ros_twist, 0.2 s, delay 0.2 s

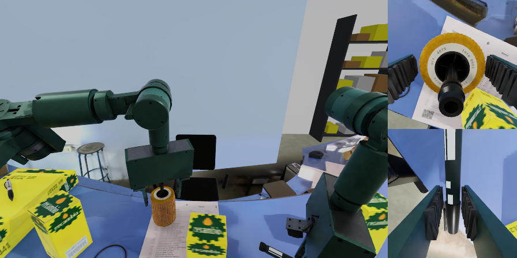R 276 -205 76, 7 12 -99, 88 -47 1, 21. L 442 93 91, 18 7 -98, 35 -94 0, 80. Base. Camera 43 1 451, 93 1 -38, 1 -100 -1

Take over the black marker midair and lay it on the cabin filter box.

right_twist: {linear: {x: 0.028, y: 0.168, z: 0.103}, angular: {x: 0.16, y: -0.11, z: -0.16}}
right_gripper: {position: 0.016}
left_twist: {linear: {x: -0.086, y: -0.048, z: 0.129}, angular: {x: -0.19, y: 0.30, z: 0.51}}
left_gripper: {position: 0.079}
cmd_vel: {linear: {x: 0.000, y: 0.000}, angular: {z: 0.00}}
